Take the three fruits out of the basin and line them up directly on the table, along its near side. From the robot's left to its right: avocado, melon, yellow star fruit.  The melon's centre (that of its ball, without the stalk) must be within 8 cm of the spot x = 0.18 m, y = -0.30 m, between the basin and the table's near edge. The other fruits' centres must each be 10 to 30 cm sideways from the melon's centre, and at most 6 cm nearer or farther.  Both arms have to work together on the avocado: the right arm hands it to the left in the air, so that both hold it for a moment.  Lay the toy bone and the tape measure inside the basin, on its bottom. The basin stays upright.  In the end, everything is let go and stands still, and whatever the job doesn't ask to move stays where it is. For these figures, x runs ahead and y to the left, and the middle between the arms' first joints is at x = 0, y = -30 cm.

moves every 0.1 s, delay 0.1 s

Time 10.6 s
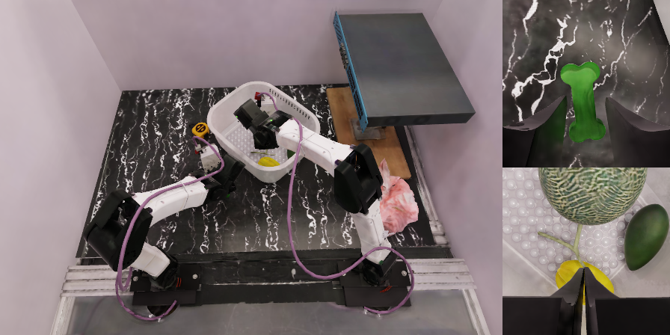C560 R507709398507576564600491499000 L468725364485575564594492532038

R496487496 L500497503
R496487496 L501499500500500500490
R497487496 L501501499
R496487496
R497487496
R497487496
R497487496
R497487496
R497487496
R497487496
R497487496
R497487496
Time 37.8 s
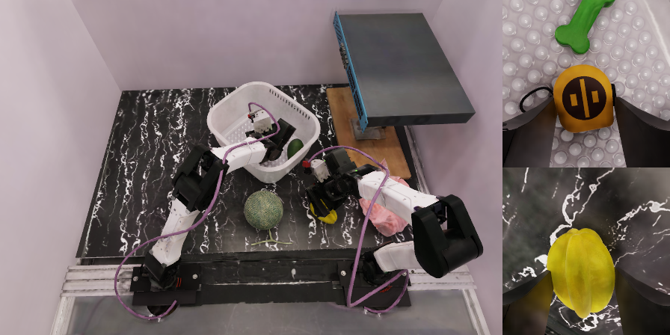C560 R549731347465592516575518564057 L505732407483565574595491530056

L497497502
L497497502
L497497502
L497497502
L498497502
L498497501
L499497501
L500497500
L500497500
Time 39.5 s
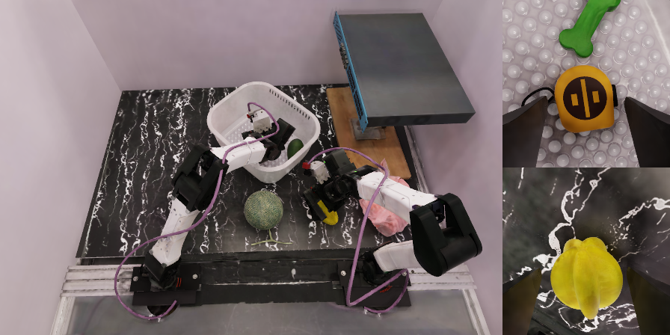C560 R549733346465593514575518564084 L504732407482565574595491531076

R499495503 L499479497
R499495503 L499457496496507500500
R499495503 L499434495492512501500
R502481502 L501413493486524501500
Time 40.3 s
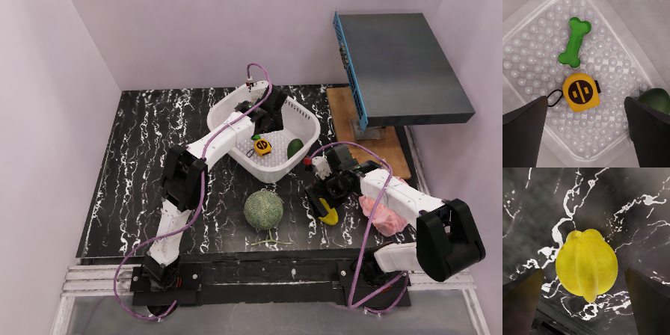C560 R548724348467593518576515563074 L502703409499573568600494507076

R470429526516533484500 L464457426477556500500
R478437533519536485500 L460460420482557495500
R486441539522536487500 L458462416485558490500
R490444550527533490500 L458469413490558485500
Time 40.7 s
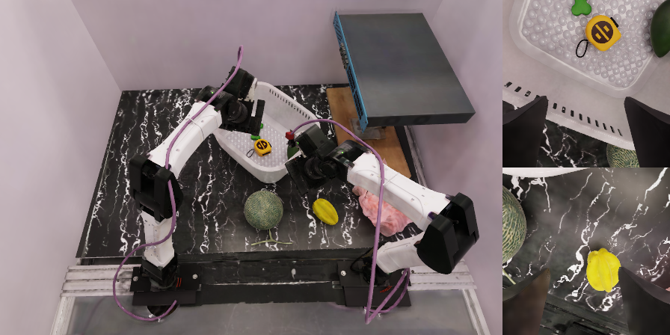C560 R534702357481590540587497548067 L486690393524584548594493466076

R490444558530530492500 L461472413493558481500
R486460567529529492500 L466478412498556476500
R481475573528528492500 L471480412501556471500
R480504568519529488500 L483489415502552468500
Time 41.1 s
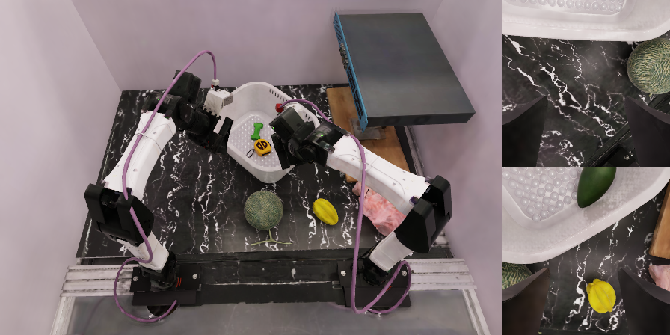C560 R526689374499577563595482524067 L467683373550582527570480431076

R478523562513530486500 L494493419503548467500
R485540542504530480500 L515499436502538471500
R497552520495530475500 L528500451501527475500
R516552506493525474500 L529494469501517480500
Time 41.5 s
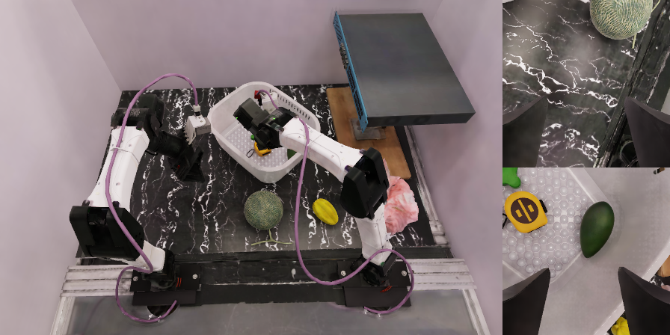C560 R515701394525571566595468499067 L460685355571570505536470412076

R531545500493520475500 L524489480501511484500
R540525499497513481500 L519485488501507487500
R535505506502508488500 L517486489500505488500
R527490510505505493500 L516486489499504489500
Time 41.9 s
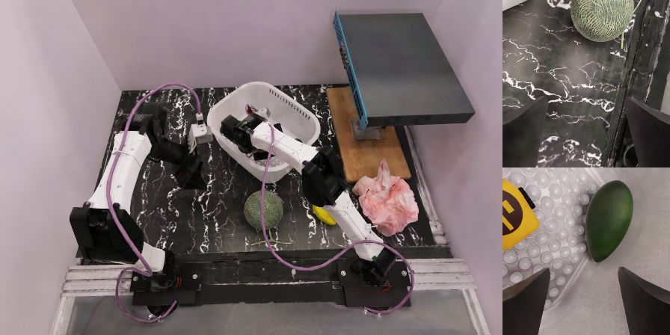C560 R517721395548570552585449490067 L462686351575566501527470408076

R519486509506503495500 L516487489499504489500
R511481507507502497500 L515487489499504489500
R507481504507501497500 L515487489498504489500
R508481503506501497500 L515487488498504490500
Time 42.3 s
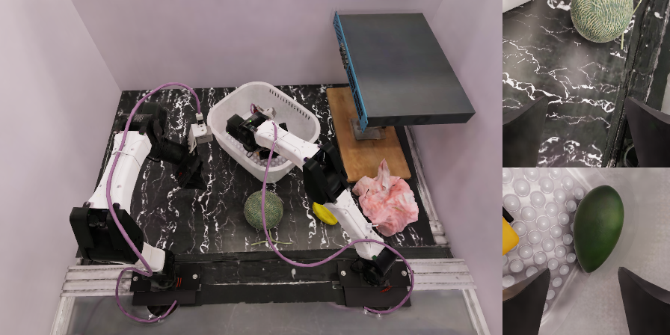C560 R521722397551569550584447487067 L462686351576565501526470408076

R508481503506501497500 L515487488498504490500
R508481503506501497500 L515487488498504490500
R507480503506501497500 L515487488498504490500
R507480502506501497500 L515487488498504490500
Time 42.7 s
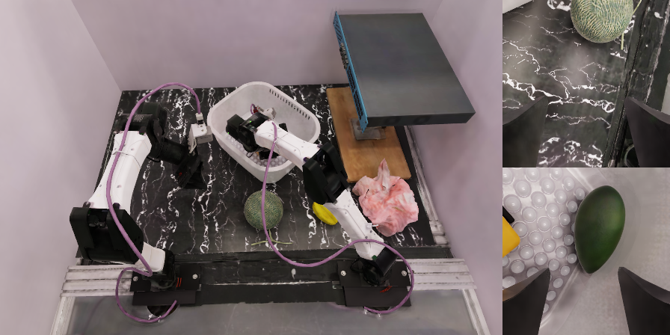C560 R521723397551569550584447487067 L462686351576565501526470408076

R507479503506501497500 L515487488498504490500
R507480503506501497500 L514488489498503490500
R507479503506501497500 L511489491498502492500
R507479503506501497500 L508492493498501494500
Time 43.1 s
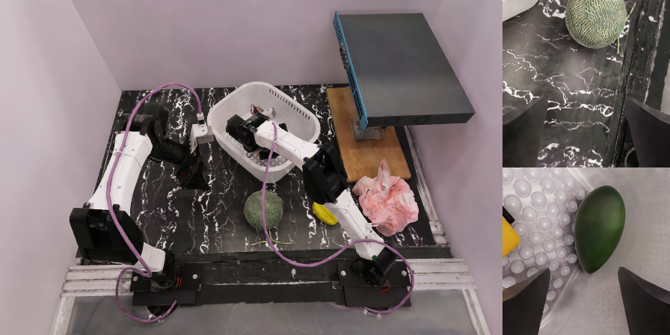C560 R521723397551569550584447487067 L464685351578563499523470407076

R507479503506501497500 L506495495498501495500
R507479503506501497500 L505496496498501496500
R507479503506501497500 L504496496498500496500
R507480502505501497500 L504496496498500496500
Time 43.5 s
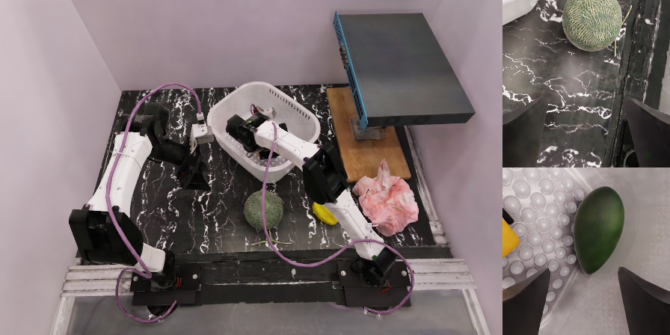C560 R522723397552569551584447486067 L465684350579561499522470407076

R505482501504501498500 L504496497498500496500
R504485500503501499500 L504496497498500496500
R502488500 L504497497498500496500
R501489500 L504497497498500496500
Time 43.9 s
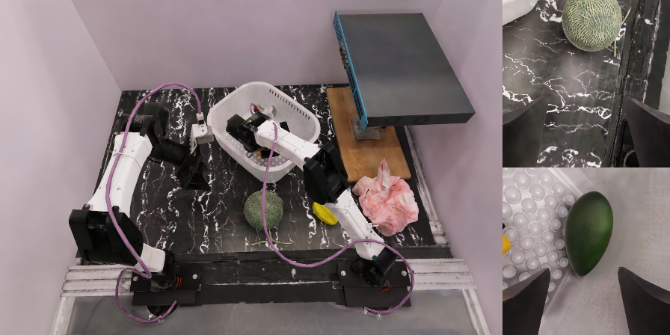C560 R523721397554566552582445485067 L465684350579561499522470407076

R501489500 L504497497498500496500
R500490501 L504497497498500496500
R500490501 L504497497498500496500
R500490501 L503497497498500497500
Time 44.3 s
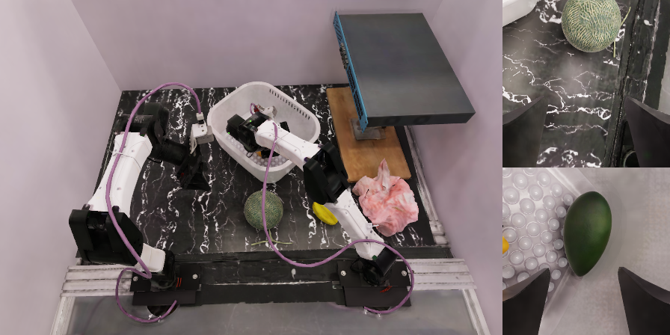C560 R523720397554566552582444485067 L466684350580560499521470407076

R500490501 L502498497498500498500
R500490501 L501499498
R500490501
R499490500
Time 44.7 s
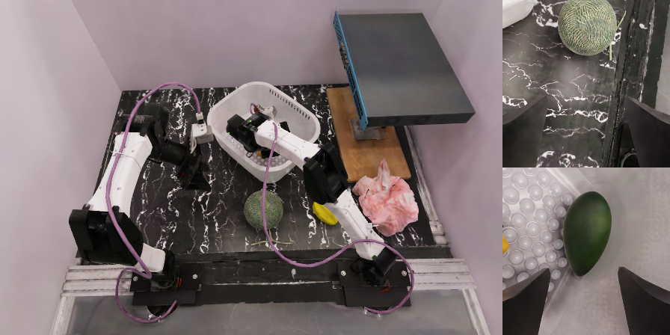C560 R523720397555565552582444485067 L466683349581558498520468407076

R499490501
R499492501
R500494500
R500496500
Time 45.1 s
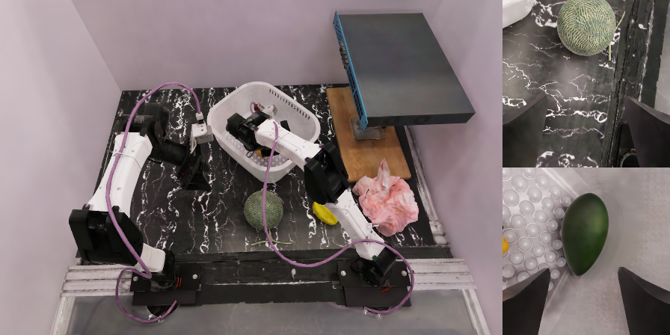C560 R523719397554565553582445484067 L466683349581558498520468407076

R500496500
R500497500
R506503505501500502500
R512510511
R516517515
R517521520501500502500
R515523521
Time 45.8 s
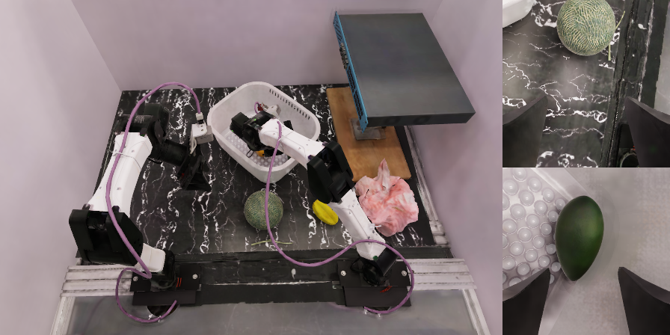C560 R527720399554565553582445483067 L466683349581558498520468408076

R511523518
R507519515501498502500
R504516513501498502500
R502511509
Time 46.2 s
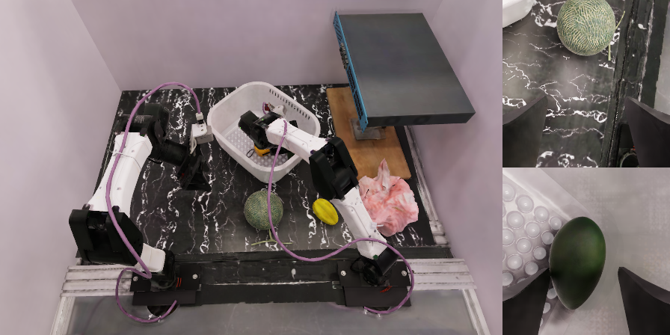C560 R531726403555565552582446482067 L466683349581558498520468408076

R500507506
R500506503
R500505502
R500505501
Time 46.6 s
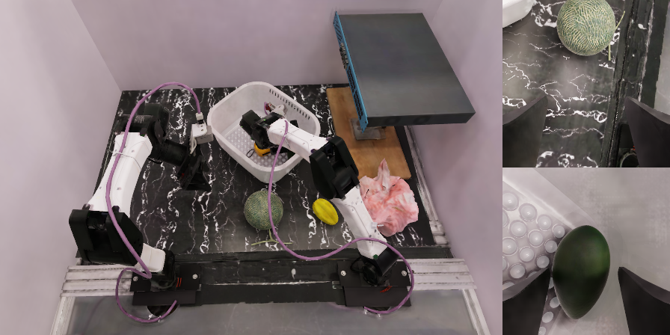C560 R531727405554565553583447481067 L466683349581558498520468408076

R501505501
R501505501
R501505501
R501505500
R501505500
R501505500
R501504501
R501505501
R501504501
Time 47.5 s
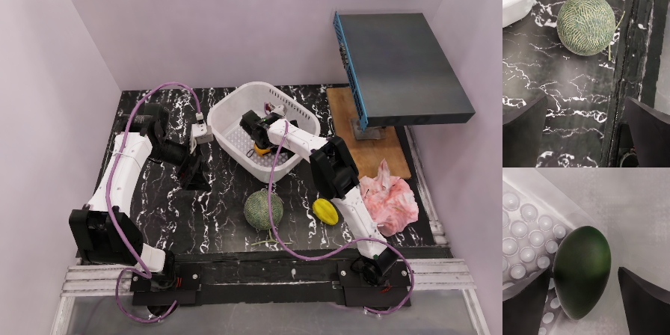C560 R531727405554565554583447482067 L466683349581558498520468408076

R501504501
R501503500
R501503500
R501503500
R500503500
R500503500
R500503500
R500503500
R500503500
R500503500
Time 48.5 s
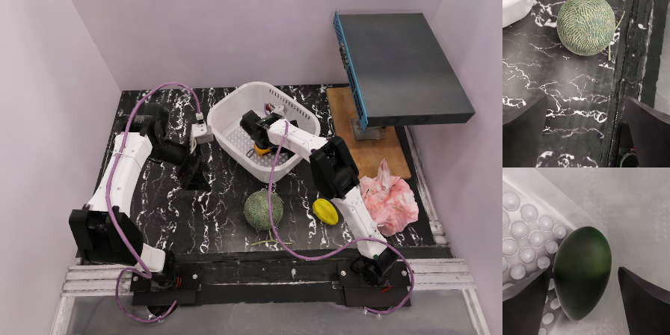C560 R531727405554565554583447482067 L466683349581558498520468408076

R500503500
hold
hold
hold
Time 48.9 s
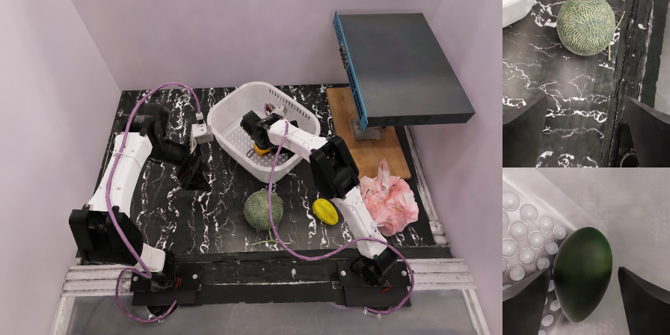C560 R532728405554565554583447482067 L466683349581558498520468408076

hold
R500501500499500501460
R500501500499500501460
R499501500499500501460
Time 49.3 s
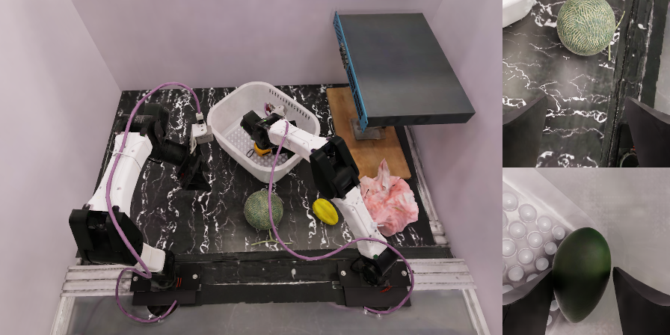C560 R532728405554565554583446483055 L466683349581558498520468408076

R498501499500500501460
R498501499500500501460
R498501499500500500460
R495486499500499501490
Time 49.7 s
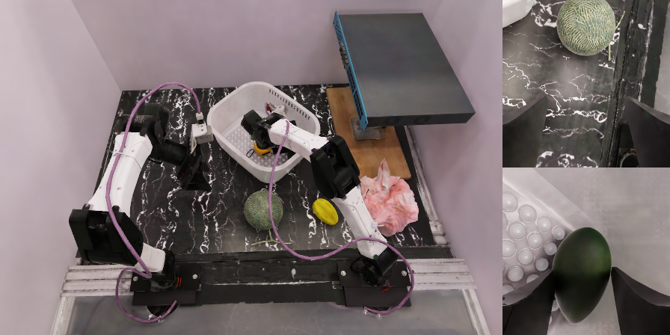C560 R532728405553566554583447483053 L466683349581558498520468408076

R491472499
R481448497500492503490
R472428496500485505490
R466419488499475505490
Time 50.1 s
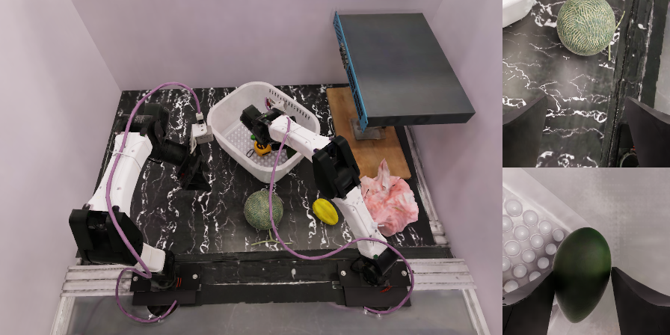C560 R530721407551566555585449484053 L466683349581558498520468408076

R459414483499468506490
R454417478500461506490
R452422476502457505490
R452434470505454505490
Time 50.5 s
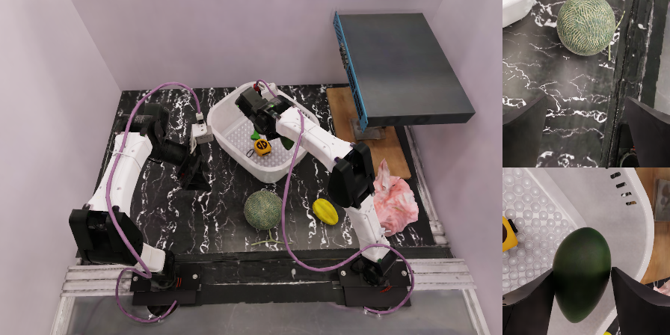C560 R521694401528568567589456508053 L466683349581558498520468408076

R452443464507452504490
R452452454511451504490
R450453449515451506490
R448464442518452507490
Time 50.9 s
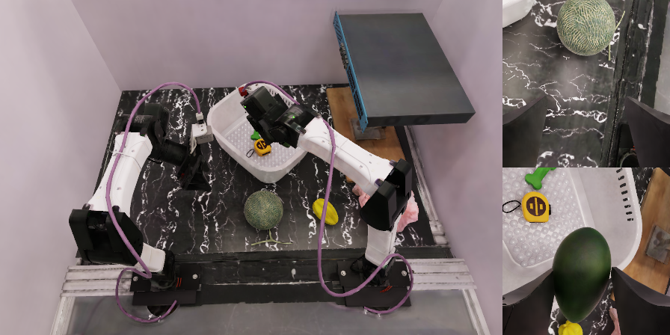C560 R512676387494565576580457543053 L466683349581558498520468408076

R444471438520454507490
R437496443522455506490
R430517449523455504490
R428535459524458502490
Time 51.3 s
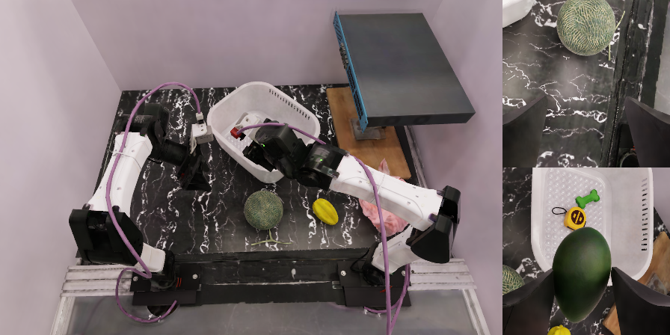C560 R502671365457552574556451567053 L466683349581558498520468408076

R426539464526461503490
R431528471526466506490
R435516475525470509490
R443508482522476510490
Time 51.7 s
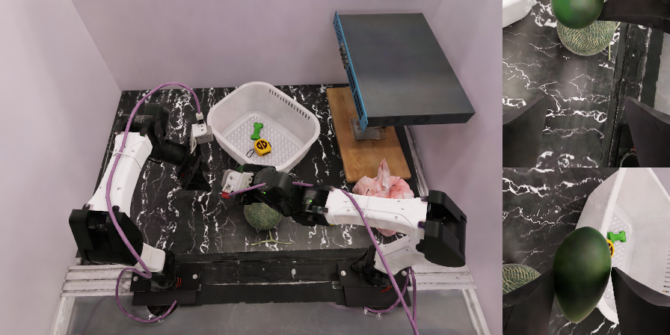C560 R489689352435544562526436572053 L466683349581558498520468408076

R451506485518480510490
R463501489513486509490
R472495493508490508490
R478492495505493507490
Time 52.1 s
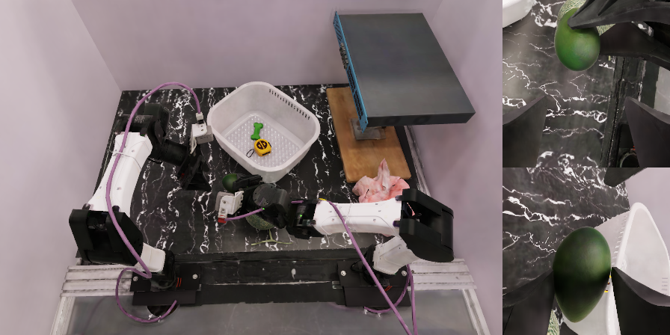C560 R481693348424532556517427566053 L466683349581558498520468408076

R481495495503495506490
R484500495501496504490
R485502495501496503490
R485504495500496502490
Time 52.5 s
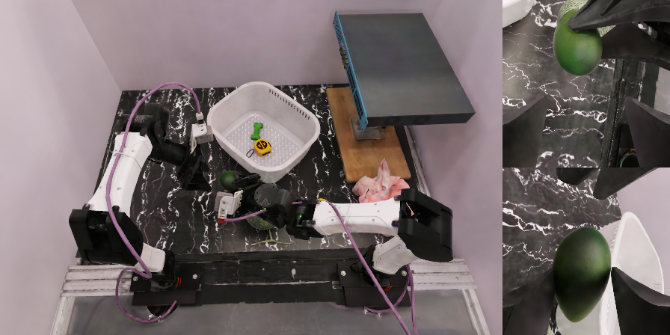C560 R479690349422528556519425563053 L466683349581558498520468408076

R485504495500496502490
R485505495500496502490
R485505495500496502490
R485504495500496502490
R486504495500496502490
R486505495500496502490
R486505495500496502490
R486505495500497502490
R486505495500497502490
R486505495500497502490
R485505495499496503490
R485505495499496503490
R487504495499497502490
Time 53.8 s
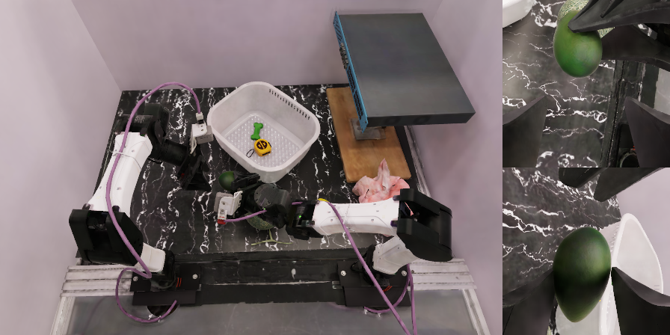C560 R479691348421528555518425563053 L466683349581558498520468408076

R489501496500497502490
R489500496500497502490
R490501497500498502490
R490501497500498502490
R490500497500498502490
R490501496500497502490 L509504503
R489501497500497502490 L518508506501499500500
R490501497500498502490 L526513508
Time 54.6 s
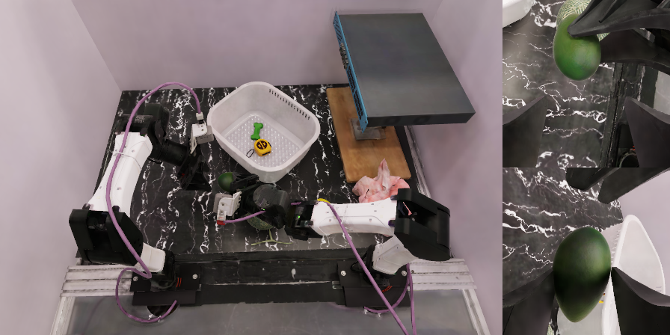C560 R478691348421528555518425564053 L467683349581558497520467408076

R490500497500498503490 L530518510
R490501497500498502490 L526517510502496501500
R490501497500498502490 L522516510503496501500
R490502497500498502490 L517514509503495501500
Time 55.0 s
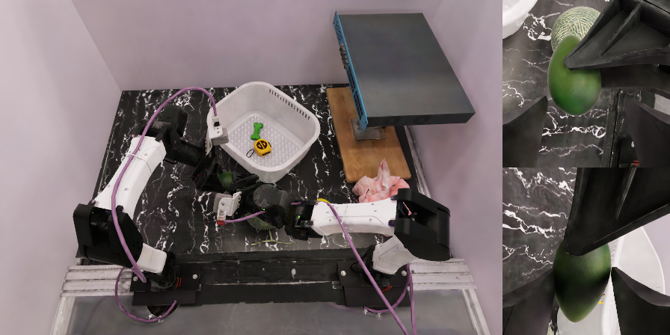C560 R478691348421528555518425563053 L476687349582557494518465408076

R490501496500497502490 L514512509504496502500
R490502496500497502490 L508508508505496502500
R490502496500498502490 L503504507505497502500
R490502497 L499503506505497502460
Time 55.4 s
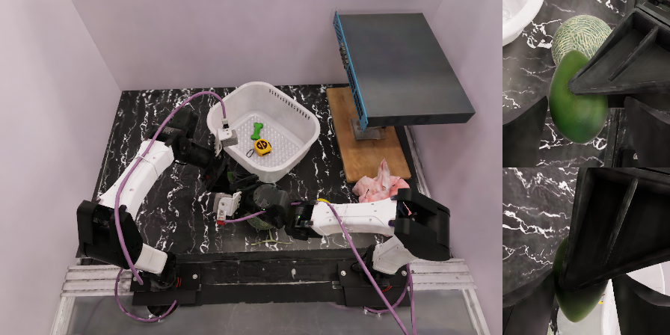C560 R478691348421527555518425563053 L481690350582557495519464409076

R490502497 L498502504504497502460
R490502497499498502490 L498503503504498502460
R491503497 L498502502503498501460
R491502497 L498502502503498501460
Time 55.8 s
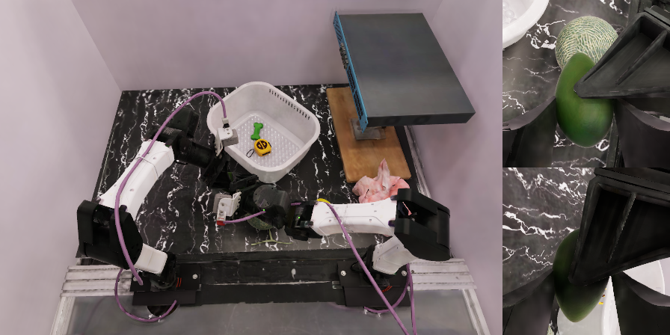C560 R478691348421527555518425563053 L481691351582558496520465408053

R491502497 L498502502503498501460
R491503498 L498502502503498501490
R491503498 L498502501503498501490
R491502498 L498501502503499501490
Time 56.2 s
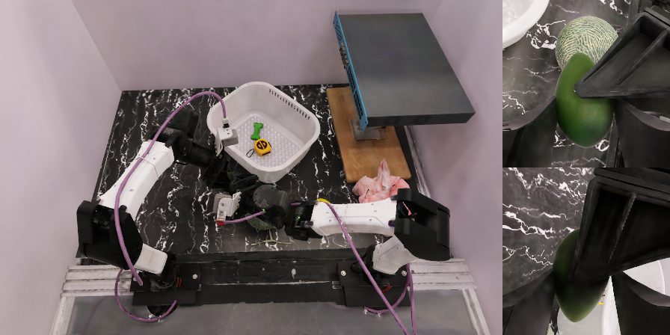C560 R478691348421527555518425563053 L481691351582558497521465408053

R491502498 L498501502503499501490
R491502498 L499501502
R491502498 L499501502
R491502498 L499501502503500501490
R491502498 L499501502
R492501498 L499501502
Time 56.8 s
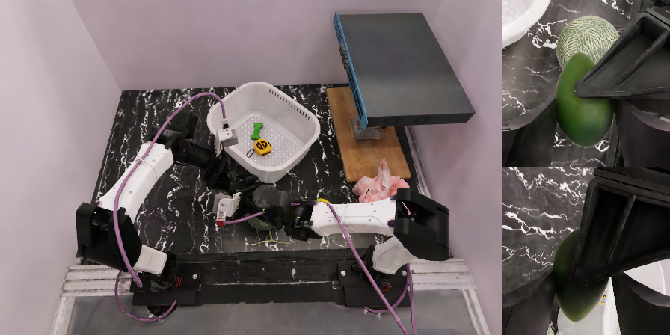C560 R477691348421527554518425563053 L481691351581558498522466409053

R493500498
R494499497 L501498501
R495498497 L501497500
R495497497 L501497500
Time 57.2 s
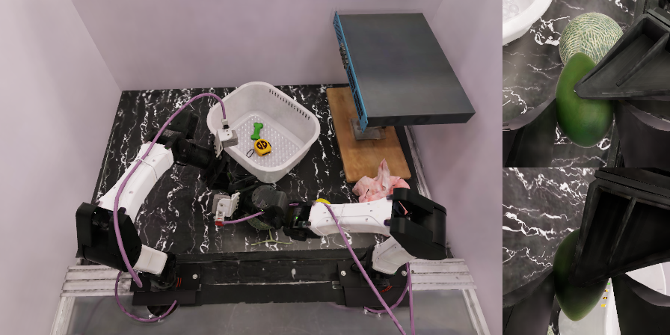C560 R477692348421527555518425563053 L480692351580559499523467409053

R495498497 L501497500
R495498497 L501497500
R495498497 L502497500
R495498497 L501497500
R495498498 L502497501
R495498498 L502497501
R496497498 L502497501
R496497498 L502497501
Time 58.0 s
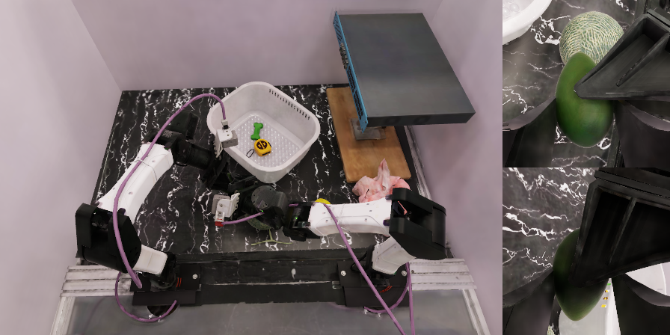C560 R477692348421527555518425563053 L480692351580560499524467409053

R496497498 L502497501
R496497498 L502497501
R496497498 L502497501
R496497498 L502497501
R496497498499498501524 L502497501
R496497498499498501524 L502497501
R496497498499498501523 L502497501
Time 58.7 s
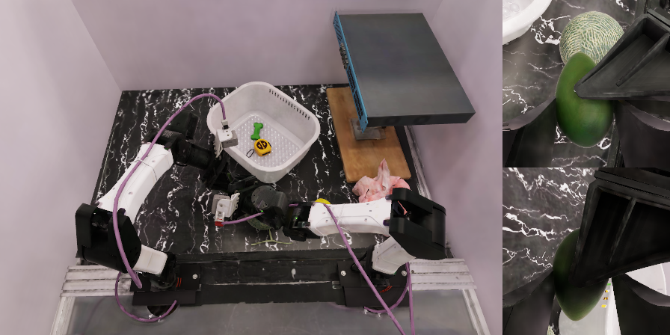C560 R477692348421527555518425563053 L480692351580560499524467409053

hold
hold
hold
hold
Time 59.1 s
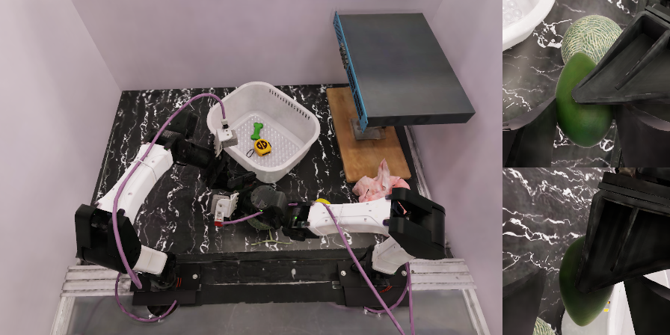C560 R475692347419526553518426565075 L480691352581559500522469408053

R511496494
R521493487
R540490476 L491510495502499497490
R558489468 L481521492506497495490
R565495471500502498500 L468541486514495493490
R563503477500504496500 L459551487523493491490
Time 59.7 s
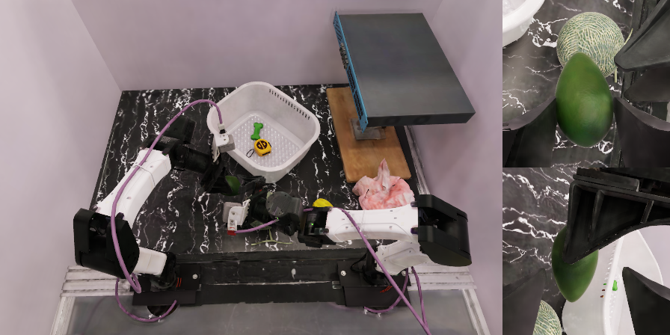C560 R484685339416522549518426565075 L478695349583555501522469407053

R551514487499506493500 L459557488528494490490
R541523492499506491500 L462558492531495490490
R529527499499506490500 L473554499526498493490
R522527502499506491500 L481552502521500496490
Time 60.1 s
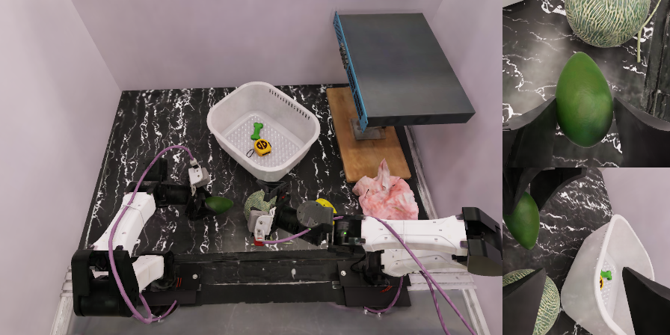C560 R495680333415519549520426564075 L465714341587546519530484406053

R517525504499505492500 L492539506515503498490
R515522504499505493500 L495532507511502499490
R514520504499505493500 L497524507508501500490
R514519504499505494500 L498519506506500500490
